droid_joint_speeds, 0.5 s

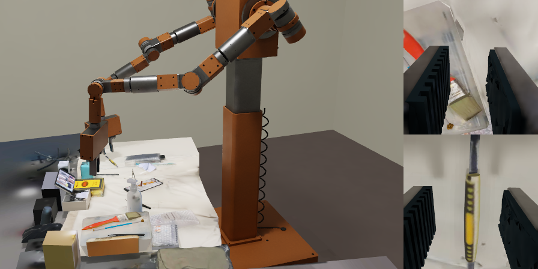R joints 159 -92 -119 11 30 65 72, 572 -285 58, -9 0 -100, -96 -25 9, 32. L joints -141 -92 123 -38 -24 81 4, 677 302 223, 8 -4 -100, -42 -91 0, 18. Torso joints 222. Base. Camera 770 1803 887, -29 -89 -34, -95 31 0

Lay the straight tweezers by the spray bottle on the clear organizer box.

[0.00, 0.00, 0.00, 0.00, 0.00, 0.00, 0.00, 0.64, 0.31, -0.14, -0.07, -0.28, 0.30, 0.04, 0.26, 0.79, 0.000, 0.000, 0.000, 0.000]
